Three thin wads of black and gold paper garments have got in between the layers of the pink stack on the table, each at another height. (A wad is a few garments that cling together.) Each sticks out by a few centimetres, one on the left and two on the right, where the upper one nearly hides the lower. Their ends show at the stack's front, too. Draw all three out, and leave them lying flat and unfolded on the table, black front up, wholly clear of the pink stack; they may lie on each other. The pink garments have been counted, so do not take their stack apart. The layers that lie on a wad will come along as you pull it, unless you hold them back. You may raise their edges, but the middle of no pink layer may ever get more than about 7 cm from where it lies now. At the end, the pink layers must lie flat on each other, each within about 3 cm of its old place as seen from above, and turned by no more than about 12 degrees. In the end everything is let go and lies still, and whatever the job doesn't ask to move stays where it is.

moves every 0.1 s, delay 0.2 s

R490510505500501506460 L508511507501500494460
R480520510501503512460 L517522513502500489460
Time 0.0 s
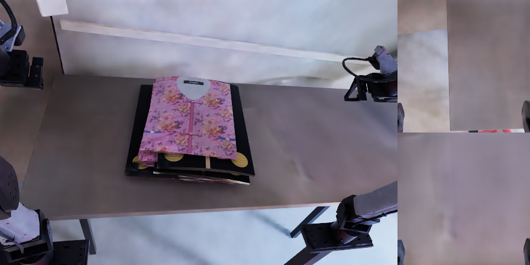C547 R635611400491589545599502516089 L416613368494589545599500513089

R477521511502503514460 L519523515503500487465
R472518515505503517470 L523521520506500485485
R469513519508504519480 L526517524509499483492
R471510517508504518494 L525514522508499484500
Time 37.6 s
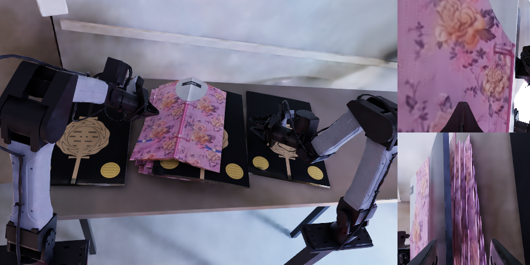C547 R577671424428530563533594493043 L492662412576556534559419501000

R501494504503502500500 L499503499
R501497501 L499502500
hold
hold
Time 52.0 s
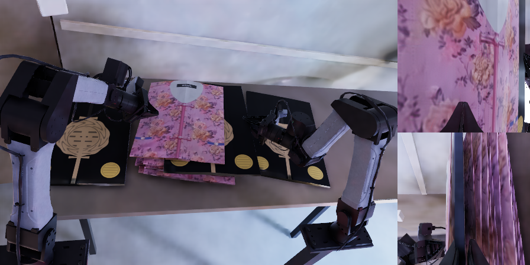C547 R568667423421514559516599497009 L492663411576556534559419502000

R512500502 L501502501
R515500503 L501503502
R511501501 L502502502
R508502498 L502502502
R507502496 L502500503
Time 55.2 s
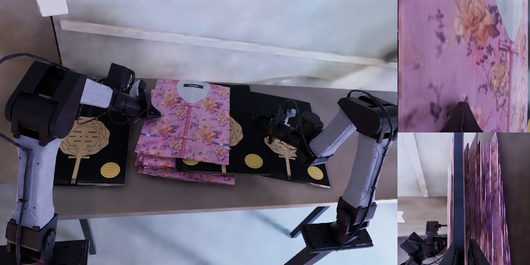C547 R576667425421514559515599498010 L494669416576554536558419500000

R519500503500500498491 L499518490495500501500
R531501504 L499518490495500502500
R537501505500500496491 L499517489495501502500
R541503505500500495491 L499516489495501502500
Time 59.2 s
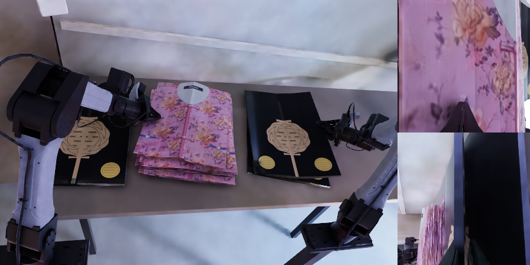C547 R645674436427526563533594499010 L494671415576553537558419498000

R499502499 L500508494496500502500
R499502499 L499508494496500501500
R499502499 L499508494495500501500
R500502499 L499508494495500502500
R500502499 L500508494496500502500
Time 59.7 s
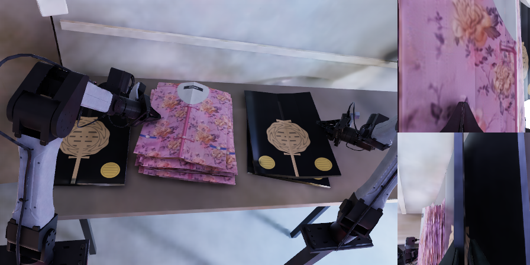C547 R645674436427526563533595498010 L494671415576553537558419498000

R500502499 L499508494496500501500
L499508494496500502500
L500508494496500502500
L499508494496500502500
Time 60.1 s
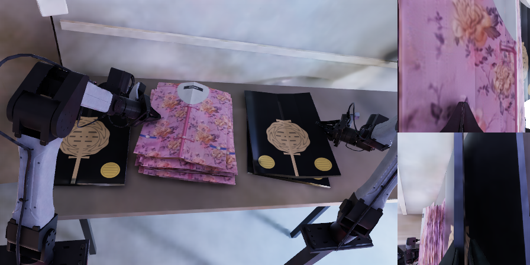C547 R645674436427526563532595498010 L494671415576553537558419498000

L499508494496500501500
R501502500499500500535 L500508494495500501500
R501504500499500500535 L499508494495500502500
R503503501500500500525 L500505495496500502500
R506501502 L500502496496500502500
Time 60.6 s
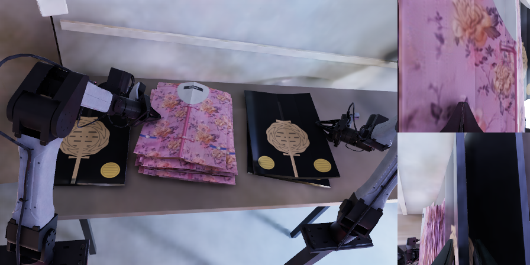C547 R645675435427526563532595497042 L494671415576553537558419498000

R514497503502502498500 L500498496496500501500
R521494505503504497500 L501494497496500501500
R528487507505506496500 L501489498496500501500
R530481508506506496500 L501484498496500501500
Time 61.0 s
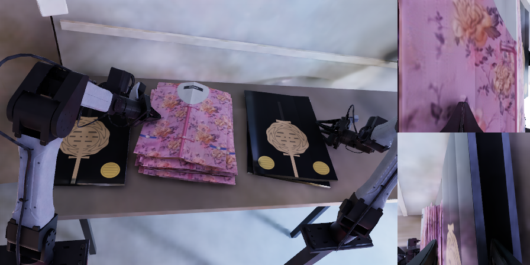C547 R647676435428527564530595494043 L494671415576554537558419499000

R528471509506507496500 L501477498
R526461510507508495500 L502470499
R519456509507506495500 L502468500
R515454509508505494500 L502467502
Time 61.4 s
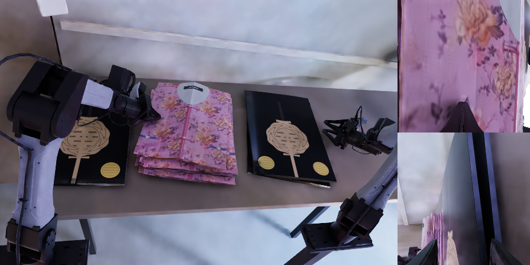C547 R655674435433526569529595492043 L494670414575557533560420504000

R511459508507504494500 L501466505505500499500
R509466507506503495500 L501464508507499498500
R509470507506503495500 L501463509508499498500
R509471507506503495500 L502462510509499498500
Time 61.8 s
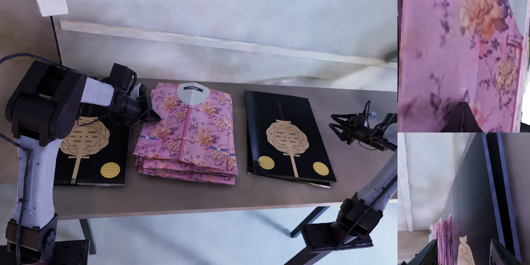C547 R657666436435525572529595493043 L494670412574560529561421508000

R509471507506503494500 L502461512509499497500
R509470507506503494500 L502460513510499497500
R508469506507503493500 L502459514510499497500
R508472506506502494500 L502459514511499497500
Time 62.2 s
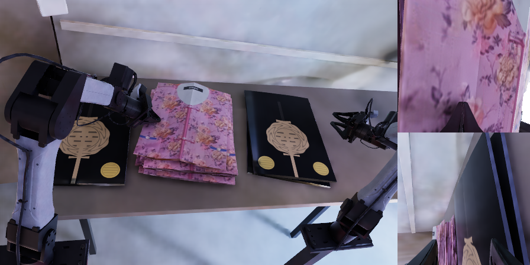C547 R657664437436525573529596493043 L494670411574561528561422509000

R507475506506502494500 L502459514511499496500
R507478506505502494500 L502459515511499496500
R507479505505502494500 L502459515511499496500
R507479505506501494500 L503459515512500496500
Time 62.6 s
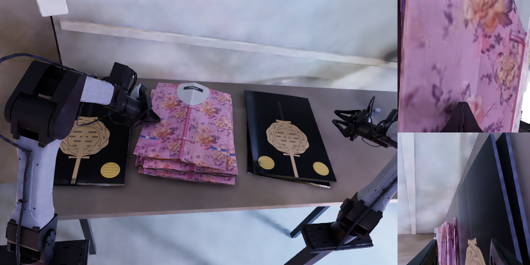C547 R657662437437525574529595493043 L494670410574562528562422510000

R507479505506501494500 L503461515512499496500
R506481505505501495500 L502467514510499497500
R504488503503501496500 L501480510507499498500
R501497501 L500493507503500499500
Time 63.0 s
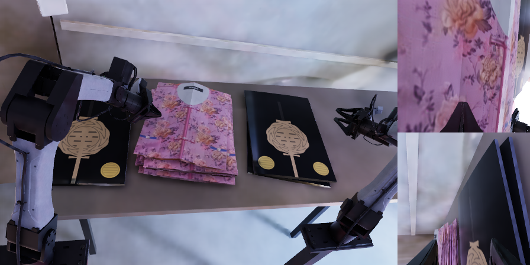C547 R659657438439524575532595497043 L495660413575558533560420504000

R500502500 L499502503
R500503500 L500504501
R499503500 L501504500
R499502500 L501504500
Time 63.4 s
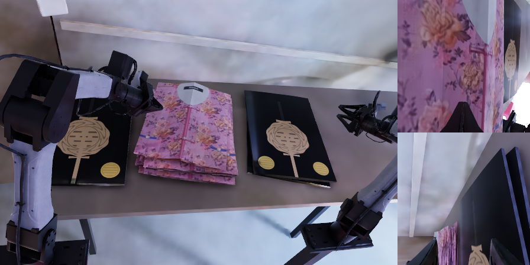C547 R659656438439524576534594497043 L495659414575556534560420502000

L500504500
L500504500
L500504500
L500504500
L500504500
L501504500
L501504499
L500502499
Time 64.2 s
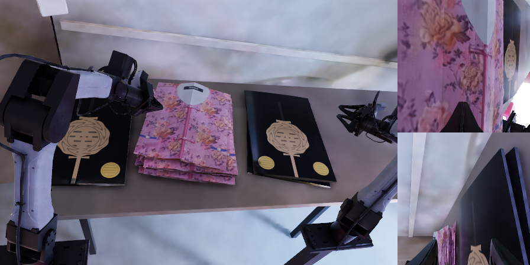C547 R659656438439524576534594497043 L495659414575557534560420502000

hold
hold
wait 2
R485502497499499497540 L499502500
R471501495498499493540 L497503502
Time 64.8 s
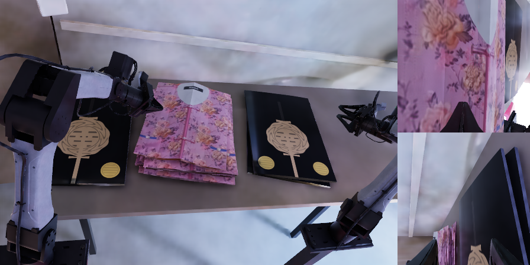C547 R659657438440524576534594497052 L495660414575557534560420502000

R458501492497499490536 L496504503
R464495494499499490516 L497504503
R467493494500500488508 L495503504
R468497493499502488500 L494503504
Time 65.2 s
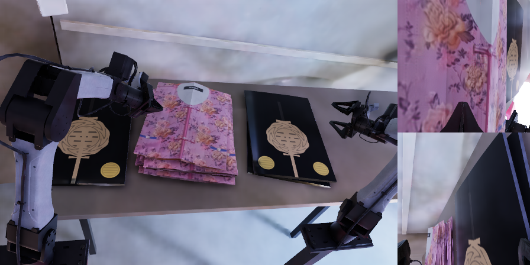C547 R649657436439530573540592495097 L495661415575557533560420502000

R461500491497502487500 L493503505
R468499494498501489500 L494502504
R471499495498502489500 L495502504
R471501493497503489500 L495502504
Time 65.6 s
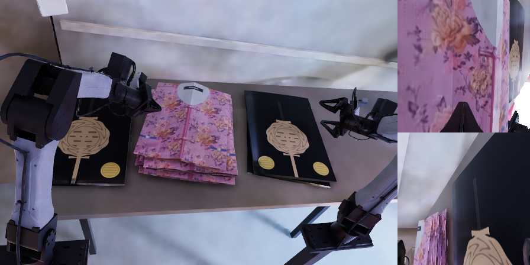C547 R636656433442538572551586496097 L493662416575557533560420502000

R464503490496503488500 L494504504
R469500492497502490500 L495504503
R472500493497504490500 L494504503
R472503493496505489500 L495503504
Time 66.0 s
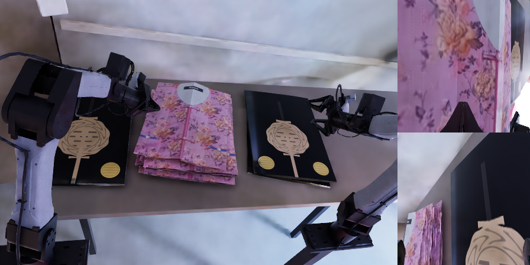C547 R624656431444545570560580496097 L492663417575557533560420502000

R466504491495505488500 L494503505
R473503492496504491500 L495502504
R476503493496506491500 L495502503
R475504492495506490500 L495502502
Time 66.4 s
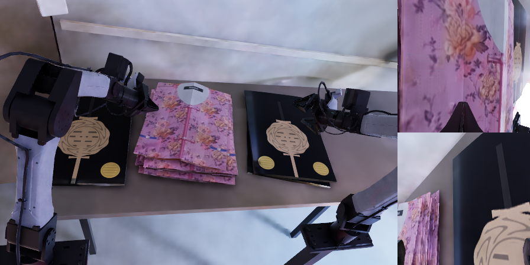C547 R611656428449553568570571496097 L491664418575557534560420502000

R467502491495506489500 L495503503
R474498493497505491500 L495504502
R477493498499507491500 L496504501
R476490500500507490500 L497503501
